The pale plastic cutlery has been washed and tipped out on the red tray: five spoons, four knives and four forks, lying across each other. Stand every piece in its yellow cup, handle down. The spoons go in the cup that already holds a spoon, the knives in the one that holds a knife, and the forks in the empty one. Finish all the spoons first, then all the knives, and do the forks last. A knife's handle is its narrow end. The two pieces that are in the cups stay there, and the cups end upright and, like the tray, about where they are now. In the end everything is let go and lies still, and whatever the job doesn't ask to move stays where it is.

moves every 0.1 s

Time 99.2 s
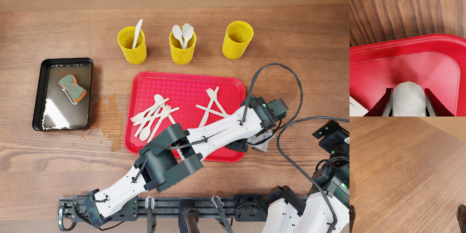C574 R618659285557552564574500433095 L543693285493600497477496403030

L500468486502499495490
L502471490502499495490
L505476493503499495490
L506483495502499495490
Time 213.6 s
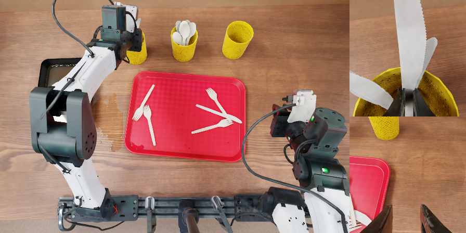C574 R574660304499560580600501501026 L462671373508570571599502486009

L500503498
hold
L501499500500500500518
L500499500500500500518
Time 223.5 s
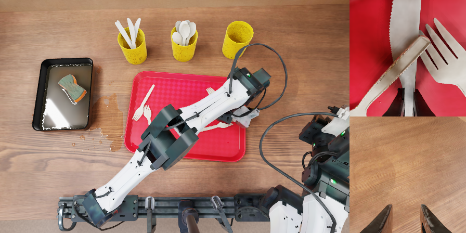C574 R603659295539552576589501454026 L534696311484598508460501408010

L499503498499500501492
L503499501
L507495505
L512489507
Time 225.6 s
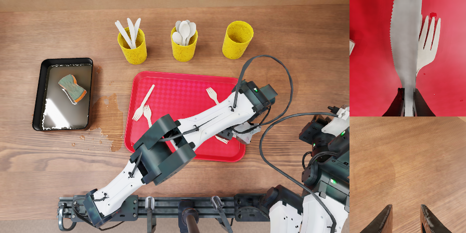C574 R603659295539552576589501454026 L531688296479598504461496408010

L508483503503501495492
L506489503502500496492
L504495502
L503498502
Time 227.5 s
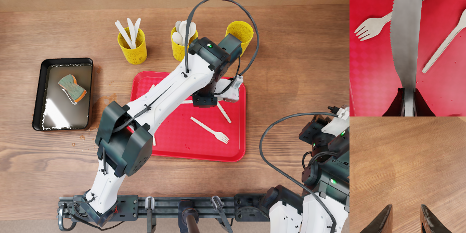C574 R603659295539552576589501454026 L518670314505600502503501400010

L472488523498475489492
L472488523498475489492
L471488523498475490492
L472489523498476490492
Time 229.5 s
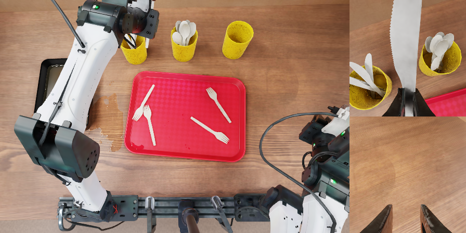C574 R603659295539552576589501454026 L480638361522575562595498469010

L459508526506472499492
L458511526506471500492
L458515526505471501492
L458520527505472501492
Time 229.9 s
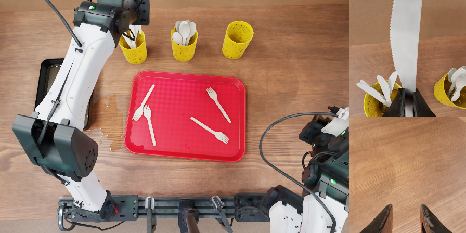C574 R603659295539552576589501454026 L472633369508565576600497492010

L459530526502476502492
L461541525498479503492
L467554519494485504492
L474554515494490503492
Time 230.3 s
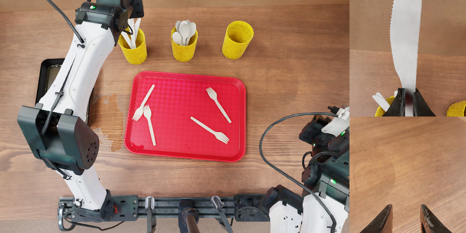C574 R603659295539552576589501454026 L464635376496560580600496508010

L480555506494493503492
L484560501494495503492
L487565496492495503492
L487562493492496503492
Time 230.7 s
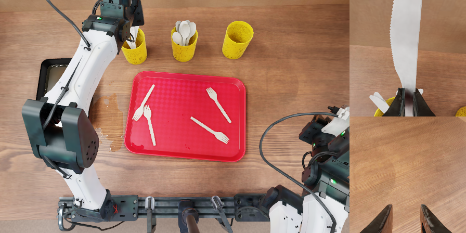C574 R603659295539552576589501454026 L463646377495560579599496510010

L487558493494496503492
L488556492494496503492
L488545493494496503492
L489541493495496503492
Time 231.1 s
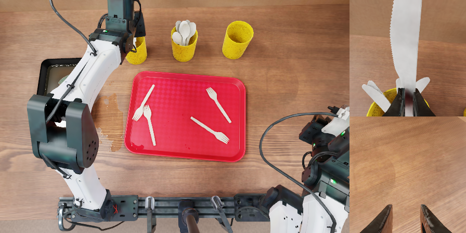C574 R603659295539552576589501454026 L463655376494561579599497510010

L489539494496496502492
L489543492494496502492
L490537493494496502492
L490534494495496503492
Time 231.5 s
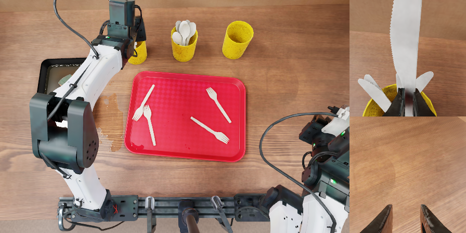C574 R603659295539552576589501454026 L463659375494561579599496510010

L490535495495497503492
L490537494494497503492
L490537493494497503492
L491538493494497503492
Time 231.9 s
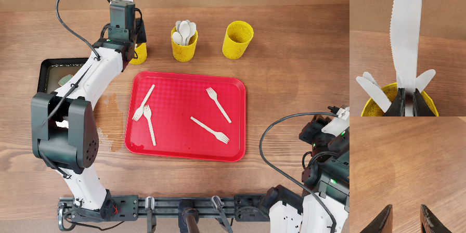C574 R603659295539552576589501454026 L463661375494560580599496510010

L491540493494497503492
L490536494494497503492
L490535494493496503492
L490534495493497503492
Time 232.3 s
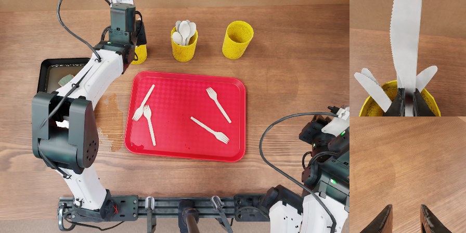C574 R603659295539552576589501454026 L462662374494560580599496511010

L490534495493497503492
L490533495493497503492
L490533495493497503492
L492529495494497502492
L493519497496498502492
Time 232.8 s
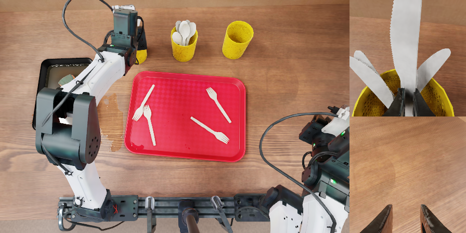C574 R603659295539552576589501454026 L462670373492564576599499512010

L495506499
L496500500501499500518
L497499500501499500518
L498499500500499500513
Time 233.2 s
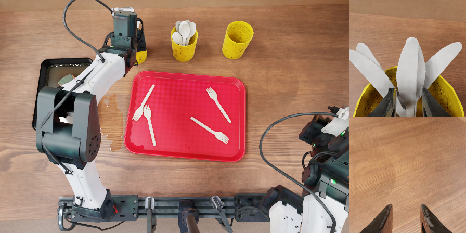C574 R603659295539552576589501454026 L460671373490564576599500513026

L500498500
L500497500
L501498501
L501498500
L501497501
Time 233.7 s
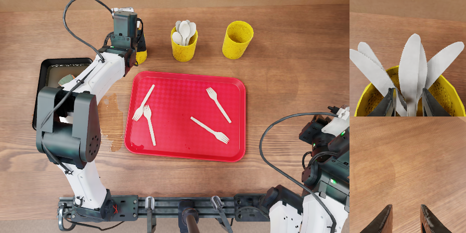C574 R603659295539552576589501454026 L460671373490564576599500514026

L501497501
L501497501
L501496502
L501496502
L501496502
L501496502
L501496502
L501497502
L501496502
L501497501
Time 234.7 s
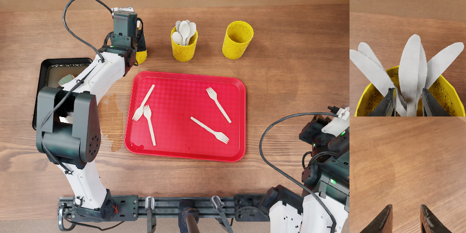C574 R603659295539552576589501454026 L460671373490565576599499514026

L501498501
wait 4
L500496497
L501492494
L501483490
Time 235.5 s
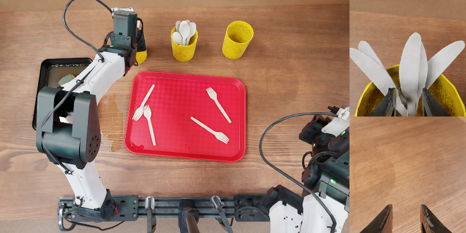C574 R603659295539552576589501454026 L460672372490566575599500514026

L501474487
L503463483503502499500
L506459479503503499500
L514466474500509499525
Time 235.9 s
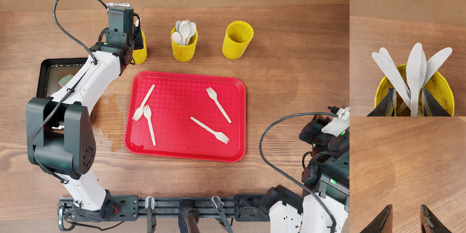C574 R603659295539552576589501454026 L460661368490565575599500514033

L521477471496514499525
L528488468493520500511
L532492467492525500500
L536493467492528500500
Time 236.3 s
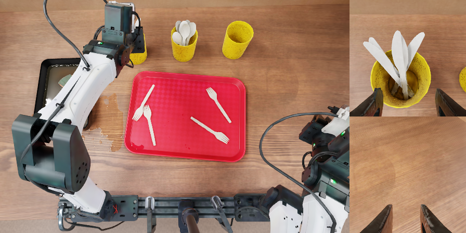C574 R603659295539552576589501454026 L465656360501571571600499500051

L537492466492530501500
L539491467492531501500
L539487469493532501500
L540480472496532501500
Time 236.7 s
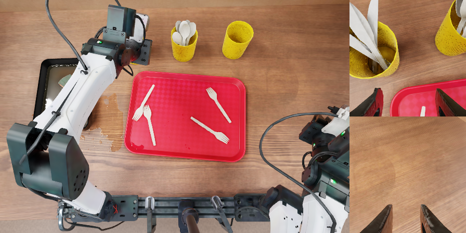C574 R603659295539552576589501454026 L473658350516581557597499474051

L540476473498532500500
L539477472498532501500
L538479472498531501500
L537482472498531502500
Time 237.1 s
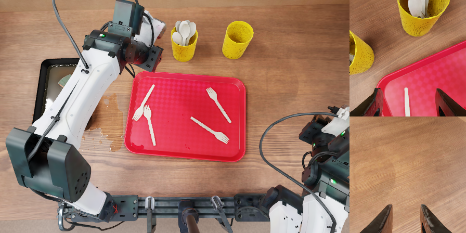C574 R603659295539552576589501454026 L483653341528586543586498449051

L537486472498531502500
L537492472498531503500
L536498473497531504500
L535504473496531505500
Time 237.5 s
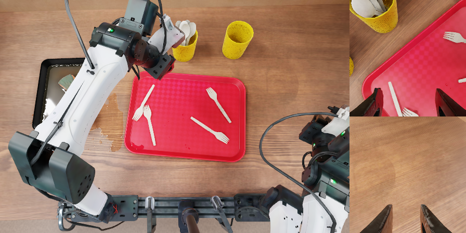C574 R603659295539552576589501454026 L492649332533589531569499427051

L535509473495531505500
L534511473495531506500
L534510472496531506500
L534511472497530506500
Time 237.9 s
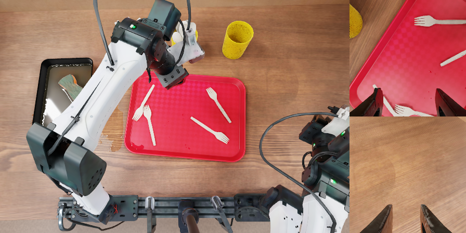C574 R603659295539552576589501454026 L500651324532593517549499413051

L533512472498530506500
L531513473498529506500
L529515473498529507500
L529516473499529508500
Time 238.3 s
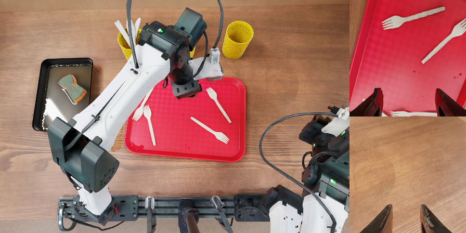C574 R603659295539552576589501454026 L511654314527596504520498402051

L528517473499529509500
L528518473500529509500
L527519474501529509500
L526519473501528509500
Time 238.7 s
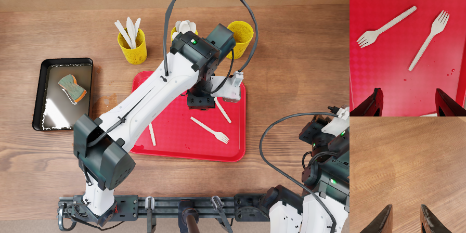C574 R603659295539552576589501454026 L519657307520598498496499400051

L526519473501528509500
L526520473502528509500
L525521474503528509500
L523522475503527509500
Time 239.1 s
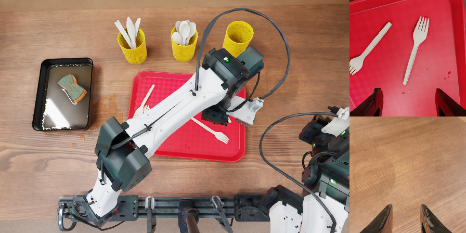C574 R603659295539552576589501454026 L529663298509600497466501406051

L520521477502524509500
L514518483501519507500
L510518488501515505500
L507518491501512504500
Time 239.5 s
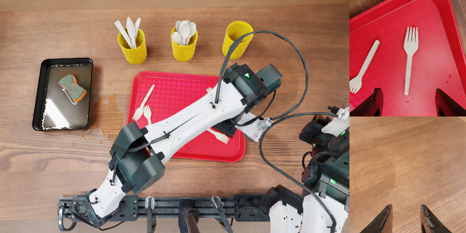C574 R603659295539552576589501454026 L534666293502600499450500413051

L506519491500510504500
L505521490499509504500
L503523491498507504500
L500523492498506503500
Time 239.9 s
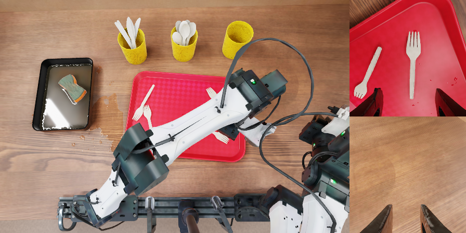C574 R603659295539552576589501454026 L537668292502600502446503416051

L498524492497505504500
L496524491496504505500
L497523491497504504500
L497523490496504504500
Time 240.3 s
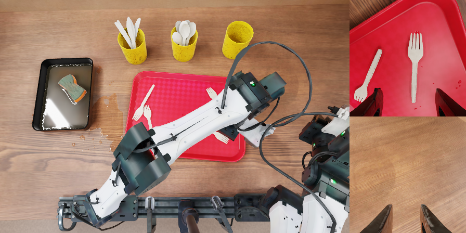C574 R603659295539552576589501454026 L537670293502600503445503417051

L496520490496504504500
L497517490496504504500
L497516490496504504500
L497516491496504504500
L497516491496504504500
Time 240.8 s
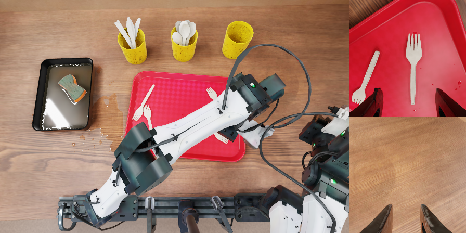C574 R603659295539552576589501454026 L537672292500600502444502417051

L497514492497503503500
L498509494498502501500
L500503497
hold
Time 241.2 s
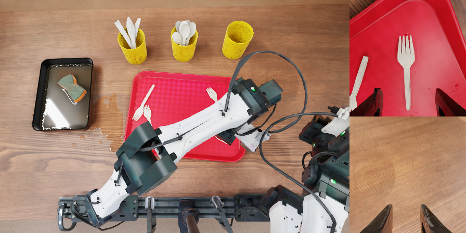C574 R603659295539552576589501454026 L535676290497600500442498419051

L501498499
L501497499
L501497500
L501497500
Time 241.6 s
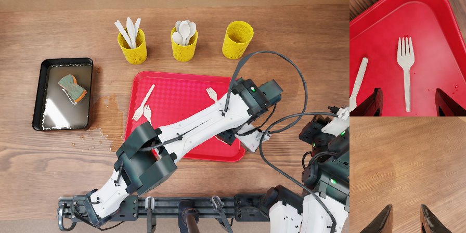C574 R603659295539552576589501454026 L536676290498600499442498419051

L501497500
L500497500
L500497500
L500497500
L500497500
L500504501
L501511502500499500500
L500520502
L499527502500498500500
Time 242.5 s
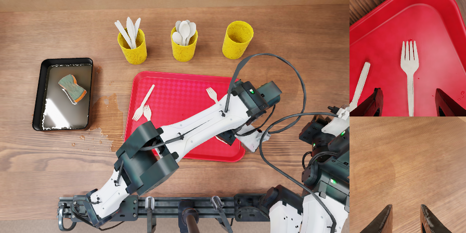C574 R603659295539552576589501454026 L537680291500600500442500419051

L497533501499498502500
L495533501499497503500
L496531502499497502500
L495532500498497503500
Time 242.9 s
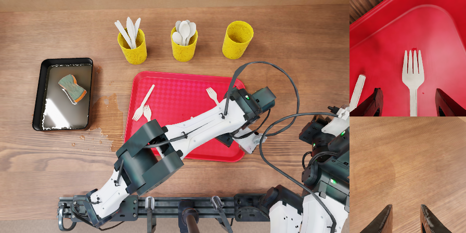C574 R603659295539552576589501454026 L538687291502600501442502419051

L494529500498497504500
L494527500498497504500
L494524500498497504500
L494522500498498504500
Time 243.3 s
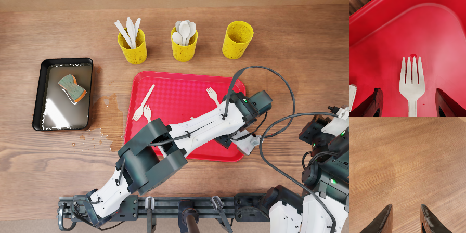C574 R603659295539552576589501454026 L537692291502600501442502419051

L495519501498498504500
L495517501498498504500
L495515501498498503500
L495513501498498503500
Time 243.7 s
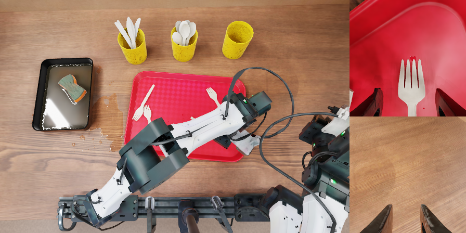C574 R603659295539552576589501454026 L537693291501600501442501419051

L495513501498498503500
L496511500498498503500
L497507500
L499502501
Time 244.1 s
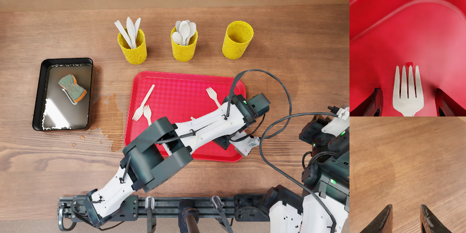C574 R603659295539552576589501454026 L536696290498600499442499418051

L499499501500499500460
L500499501500499500460
L500499501500499500471
L500500501500500500476
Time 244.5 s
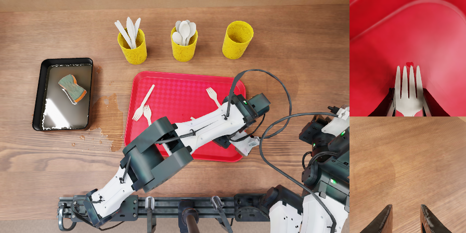C574 R603659295539552576589501454026 L536696290498600499443499418025

L500499502500500500476
L500500502500500500476
L504496504
L508492506
L510482507500500498490
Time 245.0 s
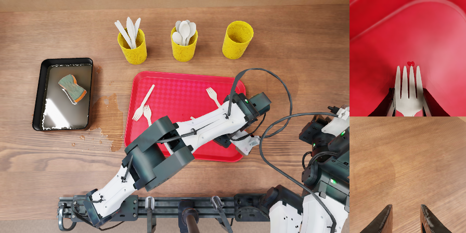C574 R603659295539552576589501454026 L537696290497600498443497418025

L512474508501500496490
L508466505500500494490
L503461502499500493490
L499461499499501493490
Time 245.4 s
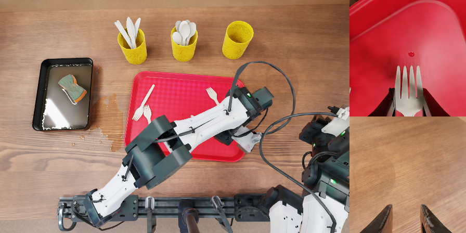C574 R603659295539552576589501454026 L537692291496600495444494417025

L501455499501501491490
L505458501503502490490
L505466501503502492490
L504476501502502494490
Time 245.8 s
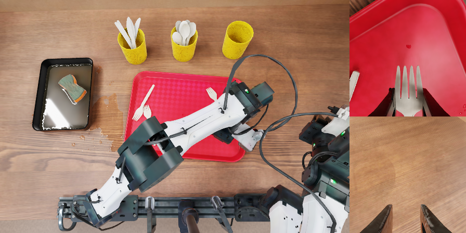C574 R603659295539552576589501454026 L536685290501600494445495416025

L503481501502502495490
L503481501502502495490
L503481501502502495490
L502483501502502496490
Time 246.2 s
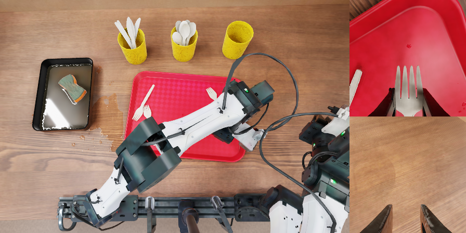C574 R603659295539552576589501454026 L537683290503600495445497417025

L502487501502502497490
L501494501
hold
hold
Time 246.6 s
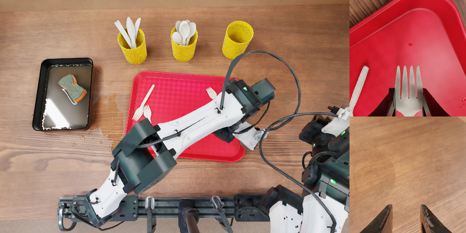C574 R603659295539552576589501454026 L537680291505600496443499418025

hold
L502496507499496498490
L504491513497493495490
L507484523495488491490
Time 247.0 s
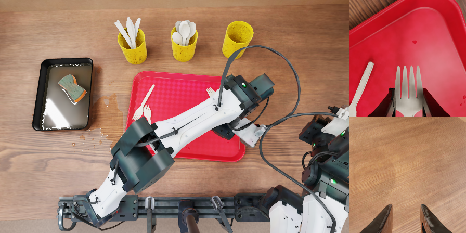C574 R603659295539552576589501454026 L537677293508600495446500416025

L509481528493484488490
L511482530491481486490
L512486529489480486490
L513489527488480486490
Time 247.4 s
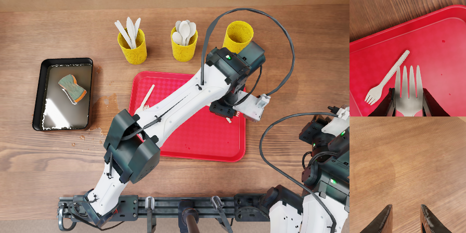C574 R603659295539552576589501454026 L539666305527596495462505408025

L513492527488480486490
L513493527488479486490
L514492529489479485490
L516490531490479484490
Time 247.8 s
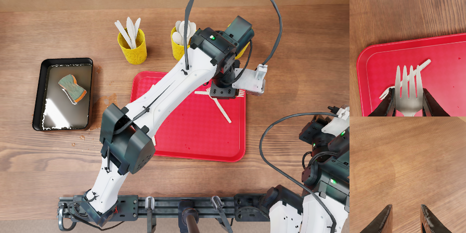C574 R603659295539552576589501454026 L541658315545589496482505402025

L515491531491479484490
L515491532491479484490
L514491531491479484490
L513488532493479484490
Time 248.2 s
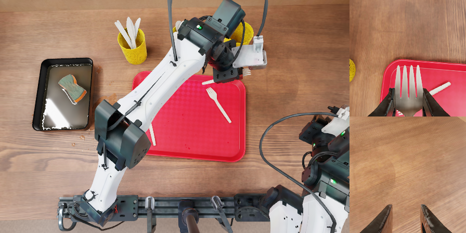C574 R603659295539552576589501454026 L545650327561579506503506400025

L512486532493479483490
L510486530494479484490
L507486528493479484490
L505484527494479485490
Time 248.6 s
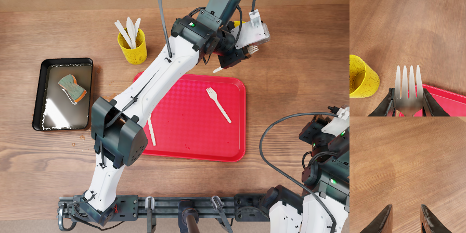C574 R603659295539552576589501454026 L549644339573565521523505403025

L505480528496479484490
L504479530498478484490
L502482532499478485490
L501488534499477486490
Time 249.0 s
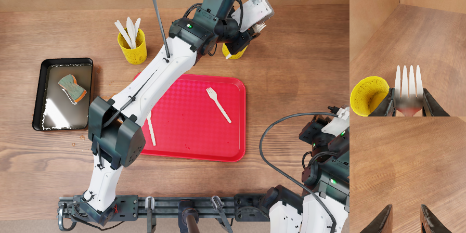C574 R603659295539552576589501454026 L553633350580547538541504409025

L500492535500476487490
L501499537501476487490
L502506537501476488490
L503517538501476489490
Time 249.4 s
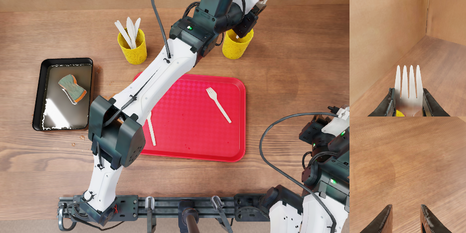C574 R603659295539552576589501454026 L553621361576526559560505420025

L505530541501476490490
L509545541499479493490
L512550539498481494490
L512545533498485496490
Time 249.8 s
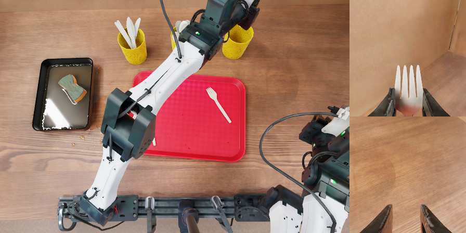C574 R603659295539552576589501454026 L554627373566516573574502433025

L510535528499489496490
L508533518498493498490
L507537512497495500490
L506545507495497501490
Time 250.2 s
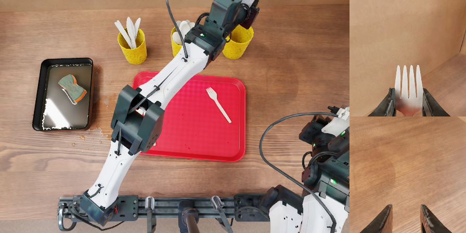C574 R603659295539552576589501454026 L555632378562514577578502437025

L506550505494497502490
L505559503492498503490
L505569502490498504490
L505577502489498505490
